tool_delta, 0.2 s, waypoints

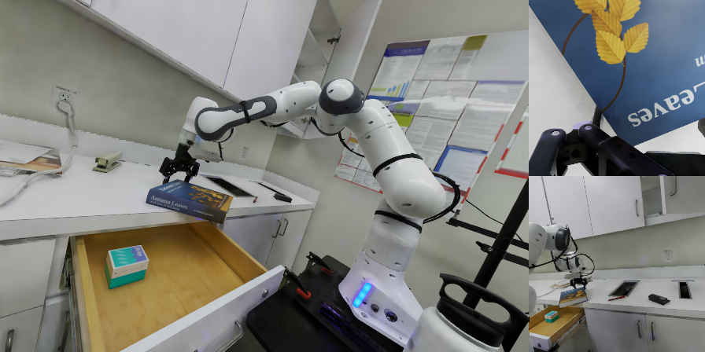R -291 223 679, -9 100 3, -45 -1 -89, 88. Camera 250, 4 12 99, 95 -31 0

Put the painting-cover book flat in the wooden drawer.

R517515503501499494499
